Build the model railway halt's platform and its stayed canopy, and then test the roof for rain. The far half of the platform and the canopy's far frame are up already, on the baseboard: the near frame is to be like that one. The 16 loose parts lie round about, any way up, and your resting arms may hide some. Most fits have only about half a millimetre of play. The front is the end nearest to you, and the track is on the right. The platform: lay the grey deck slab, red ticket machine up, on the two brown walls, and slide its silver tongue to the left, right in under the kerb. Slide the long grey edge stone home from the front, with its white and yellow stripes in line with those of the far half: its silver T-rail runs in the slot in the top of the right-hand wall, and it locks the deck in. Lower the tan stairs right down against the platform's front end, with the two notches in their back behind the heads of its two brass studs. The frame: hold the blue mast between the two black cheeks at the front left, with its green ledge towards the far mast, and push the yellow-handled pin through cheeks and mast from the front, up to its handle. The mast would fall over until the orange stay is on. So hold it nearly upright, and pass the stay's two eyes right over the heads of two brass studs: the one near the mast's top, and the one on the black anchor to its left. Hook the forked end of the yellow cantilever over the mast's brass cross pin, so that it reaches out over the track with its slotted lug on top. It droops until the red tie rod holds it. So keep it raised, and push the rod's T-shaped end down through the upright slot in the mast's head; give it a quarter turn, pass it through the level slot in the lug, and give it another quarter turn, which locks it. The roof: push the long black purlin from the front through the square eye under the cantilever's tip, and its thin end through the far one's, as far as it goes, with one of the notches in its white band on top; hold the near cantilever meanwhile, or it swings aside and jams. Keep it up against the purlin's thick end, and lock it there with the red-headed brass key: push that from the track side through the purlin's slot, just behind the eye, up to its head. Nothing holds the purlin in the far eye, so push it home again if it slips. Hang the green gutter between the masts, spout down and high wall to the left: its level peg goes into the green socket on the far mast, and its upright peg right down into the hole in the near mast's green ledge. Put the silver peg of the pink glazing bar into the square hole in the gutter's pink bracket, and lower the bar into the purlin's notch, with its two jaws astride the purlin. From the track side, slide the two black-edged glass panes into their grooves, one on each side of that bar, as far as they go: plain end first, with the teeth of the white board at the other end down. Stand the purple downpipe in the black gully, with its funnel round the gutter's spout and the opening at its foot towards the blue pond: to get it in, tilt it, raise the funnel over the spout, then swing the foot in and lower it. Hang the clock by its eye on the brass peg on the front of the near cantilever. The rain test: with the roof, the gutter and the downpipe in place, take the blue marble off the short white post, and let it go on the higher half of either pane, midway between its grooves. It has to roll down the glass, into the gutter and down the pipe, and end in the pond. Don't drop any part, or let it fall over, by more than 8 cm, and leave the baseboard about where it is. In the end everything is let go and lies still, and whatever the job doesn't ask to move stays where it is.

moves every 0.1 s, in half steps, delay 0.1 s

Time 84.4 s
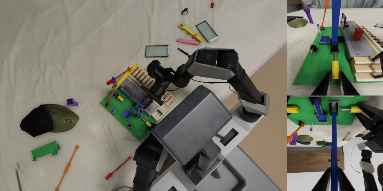C578 R493718281436526428575501433012 L506761267452576544568501573014

R500514503
hold
R500494500
R500494500
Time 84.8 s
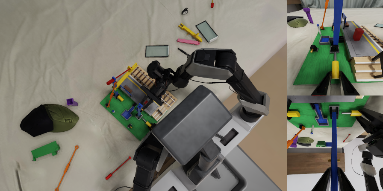C578 R493720281436528429574500433012 L506761267452576544568501573014

R500496500
hold
R500504500 L497498503500498497490
R501510499 L495498509
R500508500 L493498507
R500512500 L493498507501496499490
R499514501 L493498507500496497490
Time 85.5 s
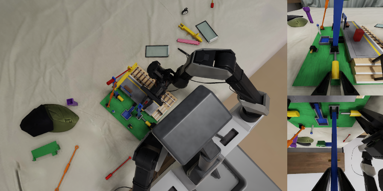C578 R493721281435527429574500433012 L505760268453577543568500573014

R499512501 L495498506
R500506500 L495498503
hold
hold
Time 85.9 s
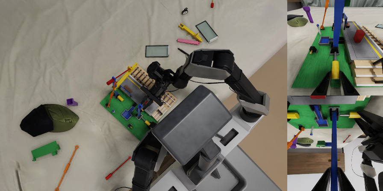C578 R493722281435528429574500433012 L505760269453577543567500574014

hold
L497500503
R498500496 L496502502
L495500506
L493500507
L492498509
L492498509
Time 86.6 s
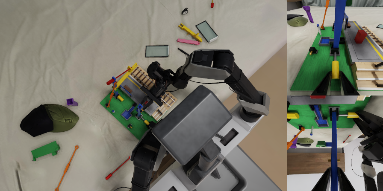C578 R493722281435528429574500433012 L504760269453578542567500574014

L489500509
L489500509
L495500506
hold
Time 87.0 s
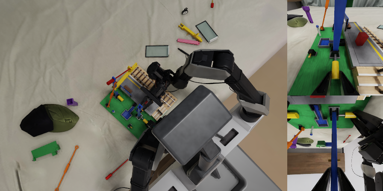C578 R492722281435528429574500433012 L502760271453578543567499575014

hold
hold
R500500503 L495500506
R500500506 L490500508
R502500504 L489500509
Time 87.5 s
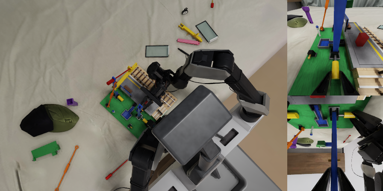C578 R492722281435528429574500433012 L501760272453577542567500574014

L489500509
L488500511
L488500511
L489500509
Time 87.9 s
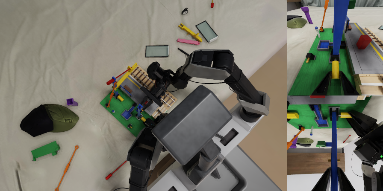C578 R492722281435528429574500433012 L500760273453578542567500574014

L489500509
L492500506
L496500504
L496500504
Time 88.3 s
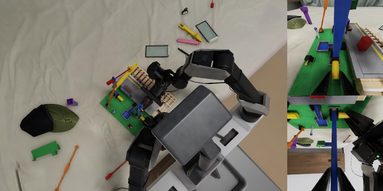C578 R493722281435528429574500433012 L499760274453578542567500574014

L496500504
L496500504
L496500504
L496500504
L496500504
L496500504
L496500504
L496500504
L496498504
L496498504
L496500504500498500514
L496500504500498500512
L496500502503498500509
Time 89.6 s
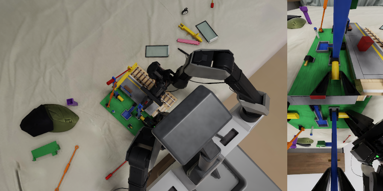C578 R493723281435528429574500433012 L497760275453578542566499575025

L504502493
L507502493
L505500497
L522482482
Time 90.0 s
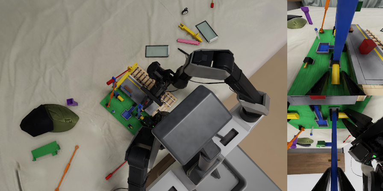C578 R493723281435528429574500433012 L497760275453577542566499575025

L538464464
L513464458489510498500
L479474460480518495500
L441484463478516494500
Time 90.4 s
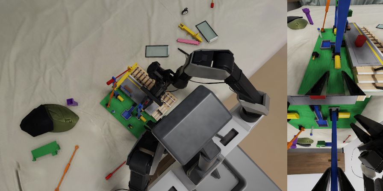C578 R493723281435528429574500433012 L500756267457581539572504570025

L426492466478514494500
L444494479486506498500
L444496479484506497500
L442500472478514494500
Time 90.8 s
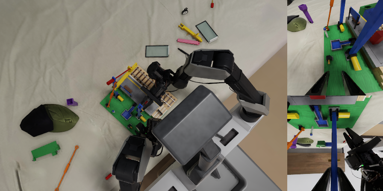C578 R493723281435528429574500433012 L491755262464588531579511560025

L445498477484506497500
L444496479484506497500
L439498472478514494500
L445498480486506498500
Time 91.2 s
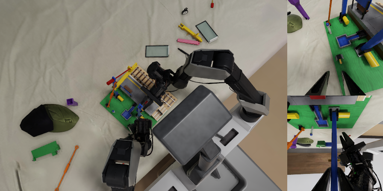C578 R493723281435528429574500433012 L480756256470593520586517549025

L444496482487506499500
L442498475480514495500
L448498477484506497500
L445498480486506498500
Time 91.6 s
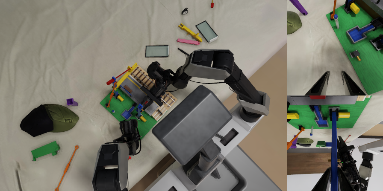C578 R493723281435528429574500433012 L472756252473595512589520541025

L439500472477514496500
L448500477484506497500
L446500479486506498500
L440502471477514496500
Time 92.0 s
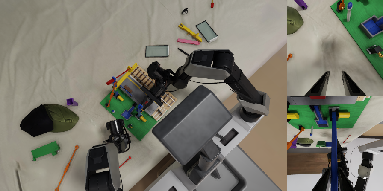C578 R493723281435528429574500433012 L462756246477597501594522527025

L448502477484506497500
L446502479486506498505
L442504469477514496505
L451504477483506498500
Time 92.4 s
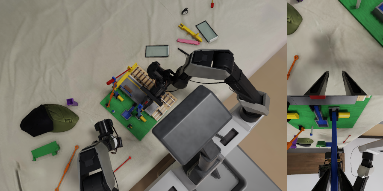C578 R493723281435528429574500433012 L451756241479597489596522514029

L449504476483506498500
L440502468477516496500
L449504476483508498500
L448504472483506498500
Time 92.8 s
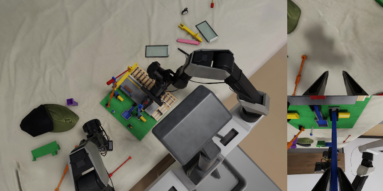C578 R493723281435528429574500433012 L441756237480596479598522505030

L442504466476514494500
L449504473483508498500
L449506473483508498500
L442504466474514496500
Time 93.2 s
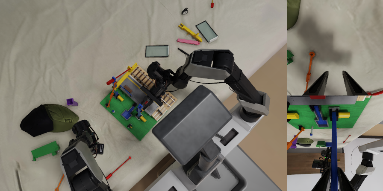C578 R493723281435528429574500433012 L433756231481593468598517491030

L452504476483508498500
L452508473481508497500
L443504465476514494500
L450506474483508498500
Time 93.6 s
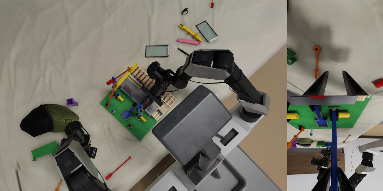C578 R493723281435528429574500433012 L422756227479588457597513478030

L456508471483508498500
L455504473481512497500
L452504473483508498500
L471506482489504498500
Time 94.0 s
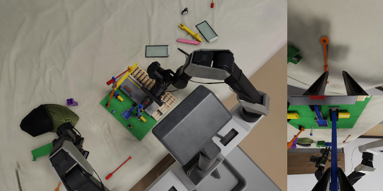C578 R493723281435528429574500433012 L414756222477583449595508470030

L477506484491504498500
L477504484490506499500
L475502483490504499500
L479502487491504498500
